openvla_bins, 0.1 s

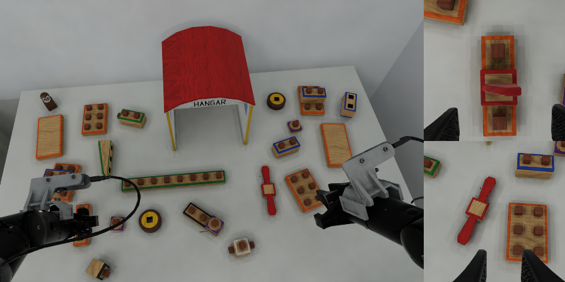R 218 98 618, -28 -10 95, 90 -38 23, 25. L -294 175 696, -5 19 98, 99 -12 8, 61. Camera 772, 0 -51 -86

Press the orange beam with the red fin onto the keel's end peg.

128 128 128 128 127 129 73 128 128 128 128 128 128 168
